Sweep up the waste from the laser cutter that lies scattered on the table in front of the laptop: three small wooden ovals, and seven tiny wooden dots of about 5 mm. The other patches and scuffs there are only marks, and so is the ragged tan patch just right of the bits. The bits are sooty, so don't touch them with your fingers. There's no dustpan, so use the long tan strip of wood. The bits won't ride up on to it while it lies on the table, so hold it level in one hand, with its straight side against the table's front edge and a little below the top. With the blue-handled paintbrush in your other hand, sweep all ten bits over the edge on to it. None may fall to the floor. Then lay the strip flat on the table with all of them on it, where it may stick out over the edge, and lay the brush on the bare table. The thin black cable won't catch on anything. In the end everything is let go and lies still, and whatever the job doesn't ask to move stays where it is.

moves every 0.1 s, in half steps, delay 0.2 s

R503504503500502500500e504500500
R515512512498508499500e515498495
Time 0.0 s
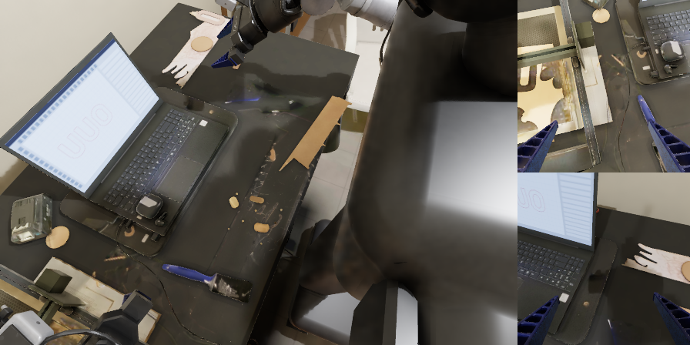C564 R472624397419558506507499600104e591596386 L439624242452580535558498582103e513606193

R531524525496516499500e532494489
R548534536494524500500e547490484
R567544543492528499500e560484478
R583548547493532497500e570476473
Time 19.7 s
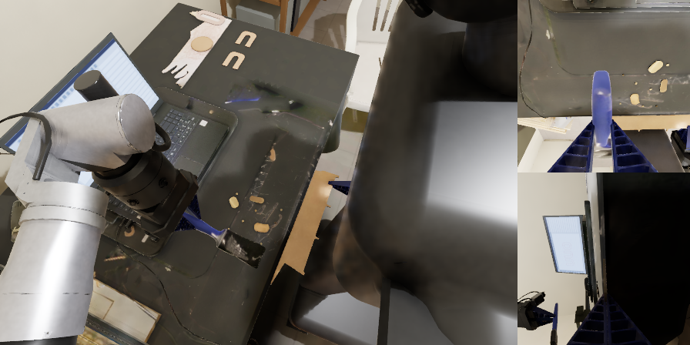C564 R550676328408512537510599494002e612604322 L470637287519598492540500592019e463566231

R500500500
hold
hold
hold
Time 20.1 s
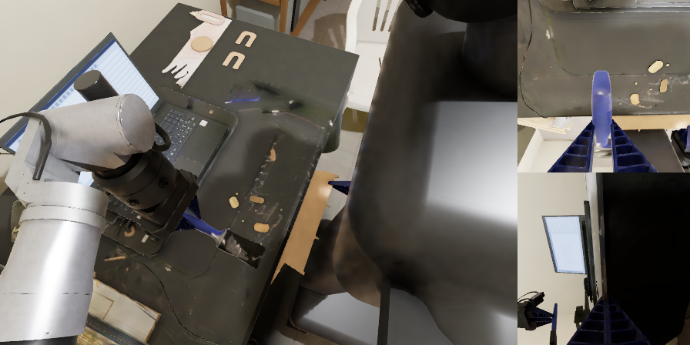C564 R550676328408512537511599494002e612604322 L470637287519598492540500592019e463566231

hold
L496502511
L492506521500500504490
L490508526502500507490
L490508526502500505490e497482520
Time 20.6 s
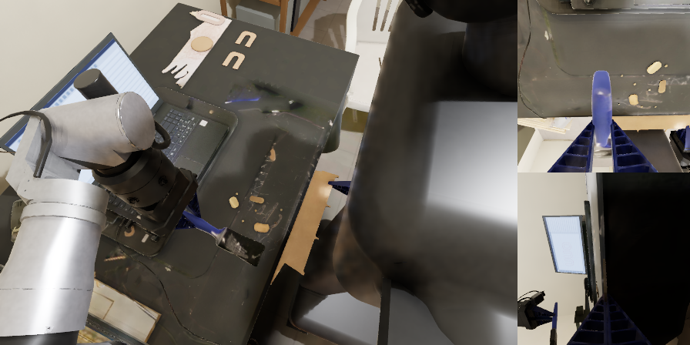C564 R550676328408512537511599494002e612604322 L469638290517598492540500592019e463565233

L490508526502500505490e497478520
L489508524502500507490
L490508526502500505490
L493506519
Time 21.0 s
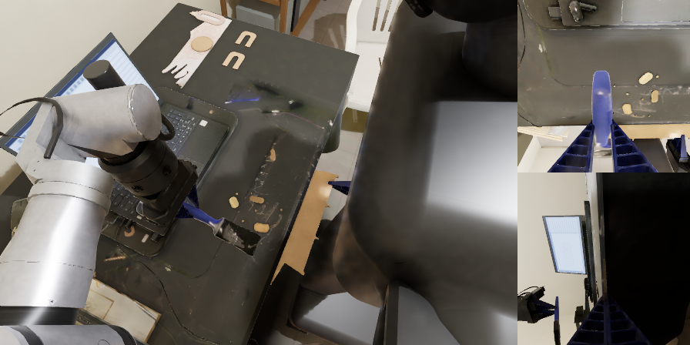C564 R550676328408512537511599494002e612604322 L468640294514599494540500592019e463564237

L491506518502500505490
L491506522502500505490
L492506527502500505490e500490522
L490508526502500505490e502490522
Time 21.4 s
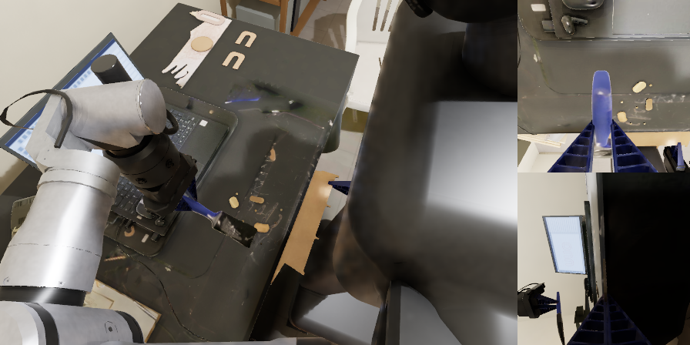C564 R550676328408512537511599494002e612604322 L466641299511599495540500592019e463564240

L490508526502500507490
L490508526502500507490
L490508526502500505490
L491506518
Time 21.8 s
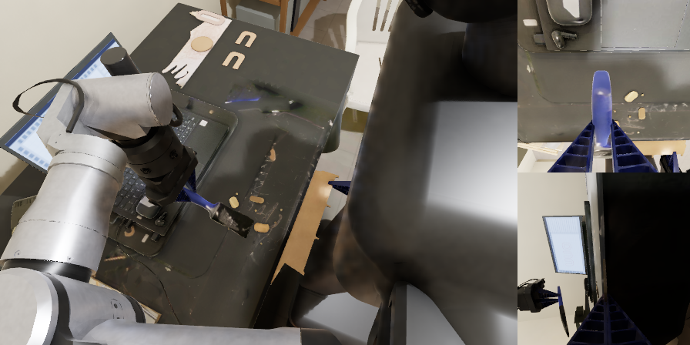C564 R550676328408512537511599494002e612604322 L465643305507600497540500592019e463563245

L493506519500500504490
L491506522502500505490
L492508527502502505490
L488508525502500505490
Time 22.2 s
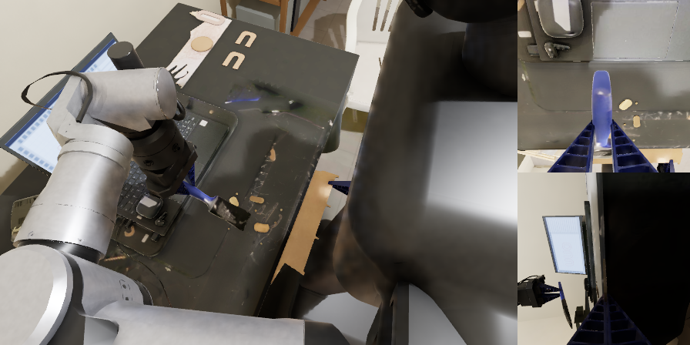C564 R550676328408512537511599494002e612604322 L463644310504600499540500592019e464564249

L489508528502500505490
L488508525502500507490
L490508526502500507490
L493504519
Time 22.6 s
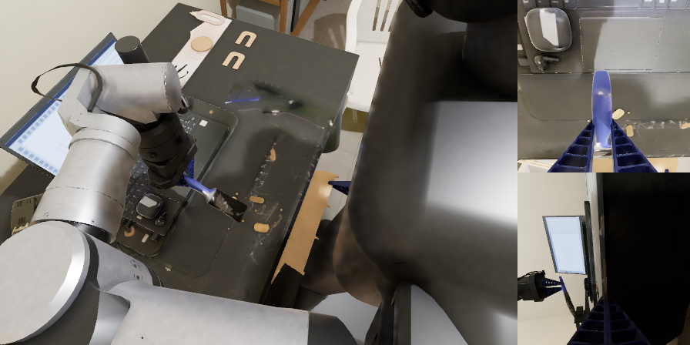C564 R550676328408512537511599494002e612604322 L461646315499600500540500592019e466564253

L493504519503500503490
L490506522502500505490
L490508526502500505490
L490508526502500505490
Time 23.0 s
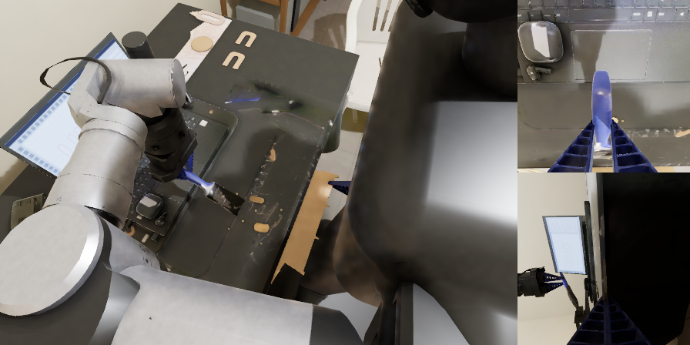C564 R550676328408512537511599494002e612604322 L460647319497600501539500592019e467565257

L490508526502500507490
L490508526502502507490
L490508526502500505490
L491506518
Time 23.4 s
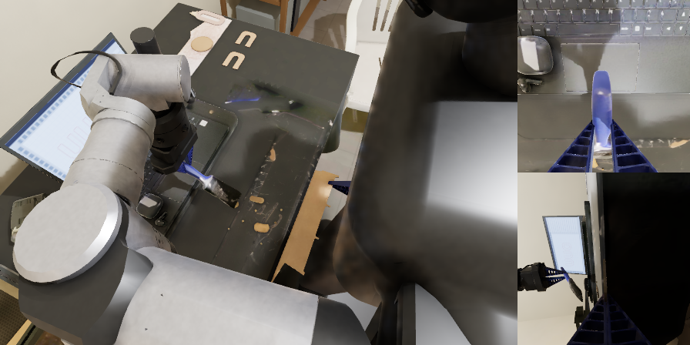C564 R550676328408512537511599494002e612604322 L458648325493600503540500592019e469565261

L491504518502500505490
L489506524502502505490
L492508527502500505490
L490508526502500507490
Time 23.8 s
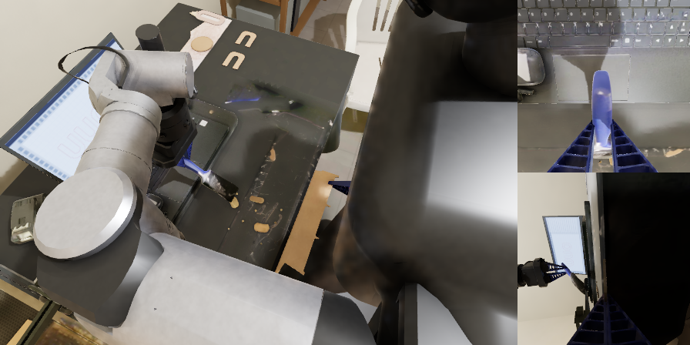C564 R550676328408512537511599494002e612604322 L456650330490599505540500592019e471566266

L488508525502500507490
L490508526502500505490
L488506525502500505490
L491504518
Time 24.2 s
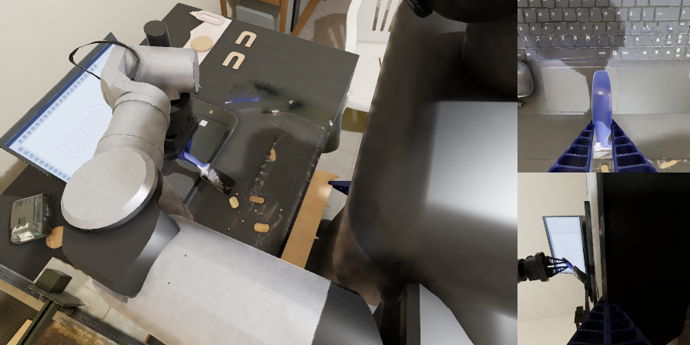C564 R550676328408512537511599494002e612604322 L455651335486599506540500592019e474567270

L495514507
L498524499
L501522496
L503518497
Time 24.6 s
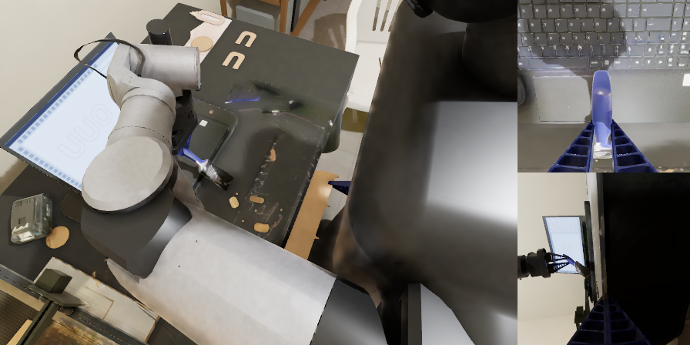C564 R550676328408512537511599494002e612604322 L454654337484599507540500592019e476568273

L504520495
L514516491
L524506488
L527502487
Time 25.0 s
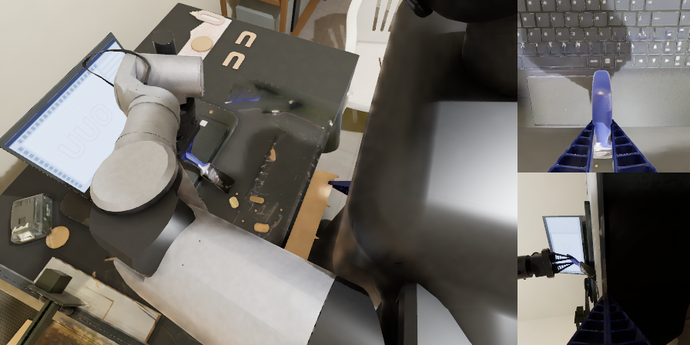C564 R550676328408512537511599494002e612604322 L455657337484599507540500592019e476570272

L527502485
L525502484
L518502488
L518502488
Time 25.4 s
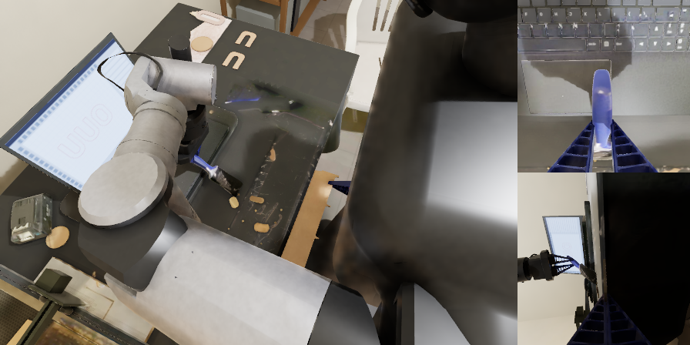C564 R550676328408512537511599494002e612604322 L461657335484599507540500592019e474570269

L521500485
L525502484
L525502484
L527502485
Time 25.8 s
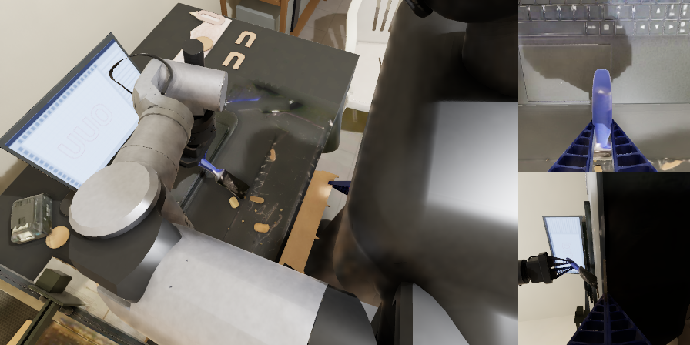C564 R550676328408512537511599494002e612604322 L465657333484599507540500592019e473570267

L518500488
L518500488
L520502486
L527502485
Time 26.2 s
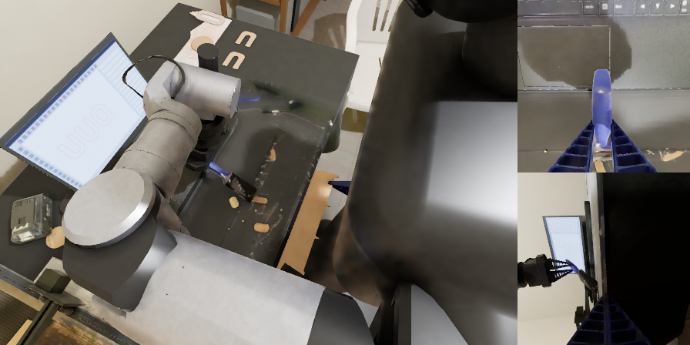C564 R550676328408512537511599494002e612604322 L471658330484599507540500592019e472570265

L525502484
L524500483
L516500487
L517502489
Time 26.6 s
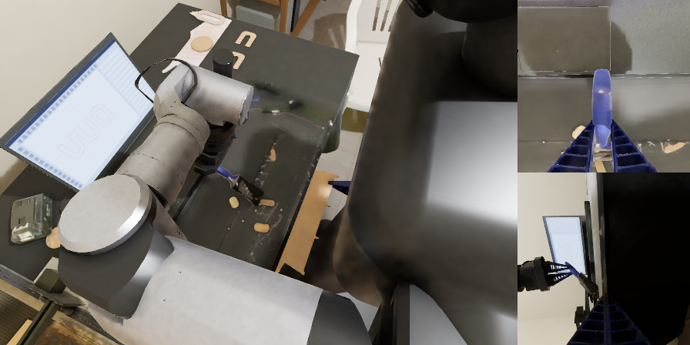C564 R550676328408512537511599494002e612604322 L475658328485599507540500592019e471571264

L520502486
L525502484
L525500484
L525500484
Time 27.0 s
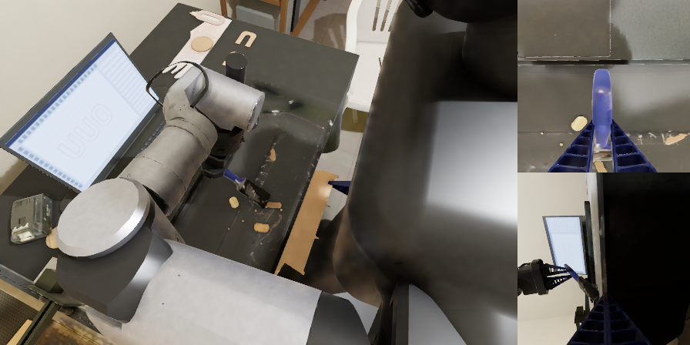C564 R550676328408512537511599494002e612604322 L480658326485599507540500592019e471571263

L518502488
L518502488
L520500486
L525500486
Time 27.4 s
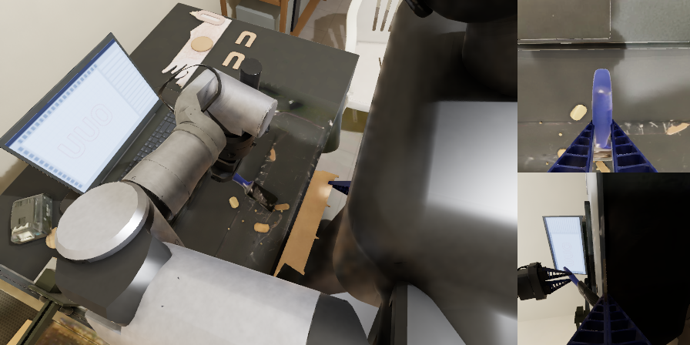C564 R550676328408512537511599494002e612604322 L484658324484599507540500592019e471571262

L525502486
L525502484
L520502488
L519500490
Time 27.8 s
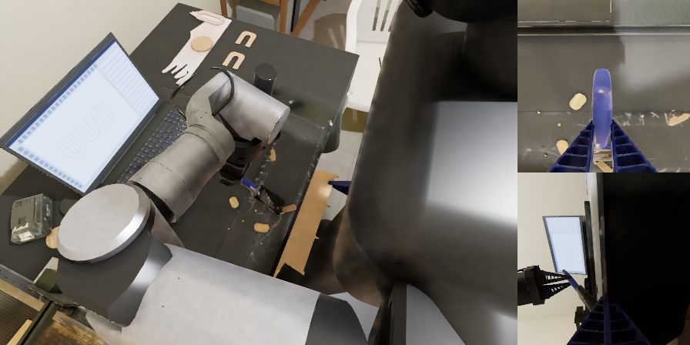C564 R550676328408512537511599494002e612604322 L490658322484599507540500592019e471572262

L522500487
L529502486
L529502486
L528500487
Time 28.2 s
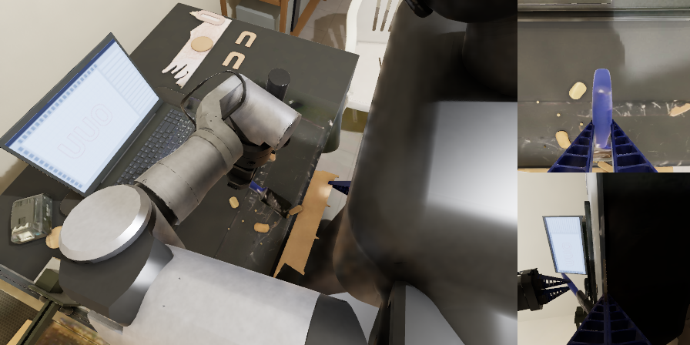C564 R550676328408512537511599494002e612604322 L494658320484599507539500592019e471573262

L519500490
L519500490e503514497
L524502488e505516498
L523500492
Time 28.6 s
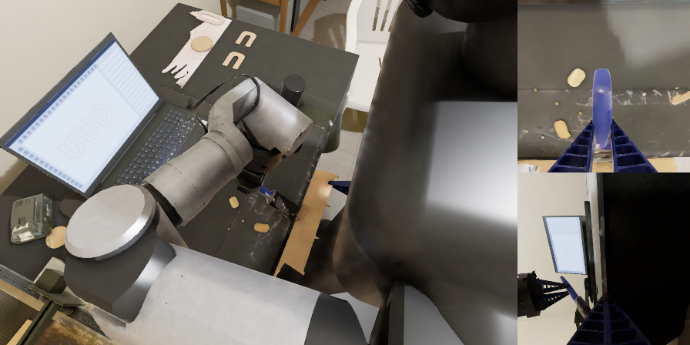C564 R550676328408512537511599494002e612604322 L499658317484599507540500592019e471574262

L508486497
L499472497
L494444528
L490426554
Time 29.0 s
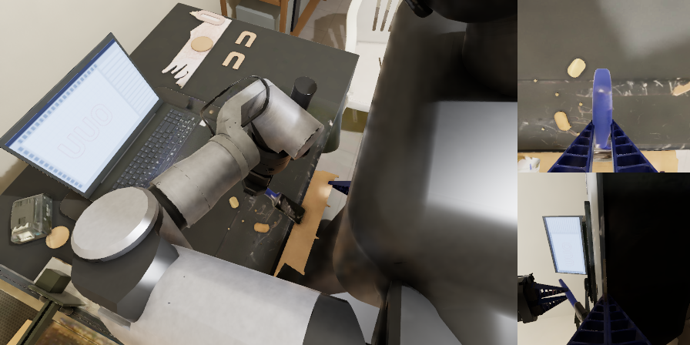C564 R550676328408512537511599494002e612604322 L501656317485599507540500592019e472573263

L493450547
L494484517
hold
hold
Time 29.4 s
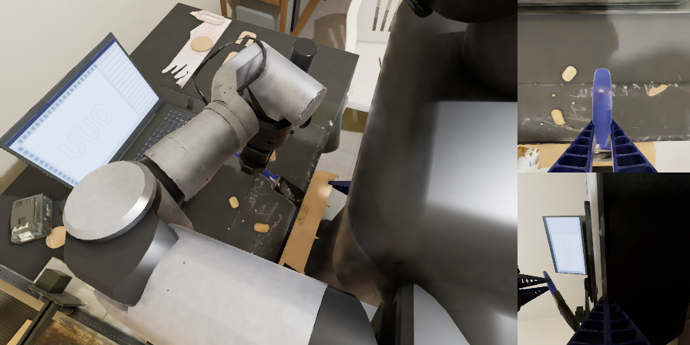C564 R550676328408512537511599494002e612604322 L500646324484599507540500592019e472569267

hold
L487502499
L476502501
L469504503
L471502504502498501490
